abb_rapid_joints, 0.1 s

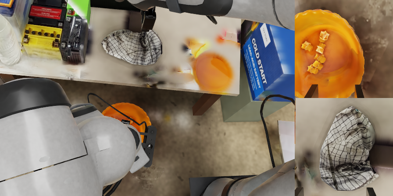R joints 28 6 -3 -124 0 130 -64, 492 -114 535, 0 0 -100, 100 -2 0, 71. L joints -84 45 14 -139 -3 188 29, 217 -63 212, 20 -5 -98, -96 19 -21, 45. Camera -3 1 1234, 34 -15 -93, -5 -99 14
T_ROB_R: MoveAbsJ [28.4,5.6,-2.8,-124.5,0.2,129.6,-63.9], vmax, fine, tool0;
T_ROB_R: g_MoveTo 71.2;
T_ROB_L: MoveAbsJ [-84.2,45.4,14.4,-138.5,-3.1,188.5,28.8], vmax, fine, tool0;
T_ROB_L: g_MoveTo 44.8;

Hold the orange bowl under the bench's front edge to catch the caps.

Stop;
